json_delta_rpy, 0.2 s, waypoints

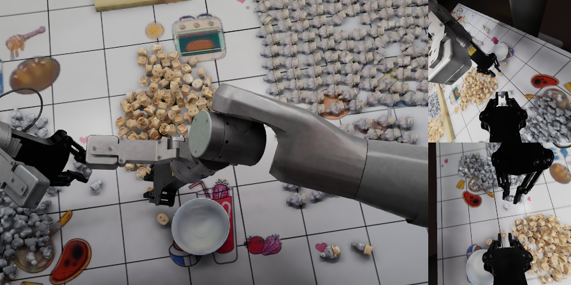R 349 142 43, 6 47 -88, 99 -14 -1, 22. L 380 242 92, -17 -65 -75, -70 61 -37, 20. Camera 118 75 894, 32 -5 -95, -16 -99 0

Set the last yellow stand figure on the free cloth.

{"right": {"position": {"x": 0.0, "y": 4.9, "z": -8.4}, "rotation": {"roll": -1.5, "pitch": 0.3, "yaw": -3.4}, "grip": 0.29}, "left": {"position": {"x": 0.0, "y": -0.1, "z": 0.0}, "rotation": {"roll": 0.1, "pitch": 0.0, "yaw": 0.0}, "grip": 0.00}}
